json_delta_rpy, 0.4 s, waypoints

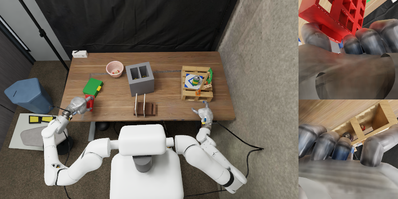R 387 -424 90, 72 44 -53, -45 88 12, 95, tips -57 -118 216, -67 -232 217, -19 -163 137, 1 -167 131, 22 -172 125. L 411 393 180, 42 -27 -86, 86 -18 48, 54, tips -47 132 216, -49 207 218, -11 152 136, 10 155 132, 31 158 127. Camera -188 -30 1350, 46 -1 -89, -4 -100 -1

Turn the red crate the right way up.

{"right": {"position": {"x": 0.1, "y": 0.0, "z": 0.1}, "rotation": {"roll": 0.1, "pitch": 0.1, "yaw": 0.0}, "thumb": {"thumb_x": 0.1, "thumb_y": 0.0, "thumb_z": 0.0}, "index": {"index_x": 0.0, "index_y": -0.1, "index_z": 0.0}, "ring": {"ring_x": 0.0, "ring_y": 0.0, "ring_z": -0.1}}, "left": {"position": {"x": 5.8, "y": -50.6, "z": 1.1}, "rotation": {"roll": -24.2, "pitch": 4.8, "yaw": 6.7}, "grip": 0.10}}
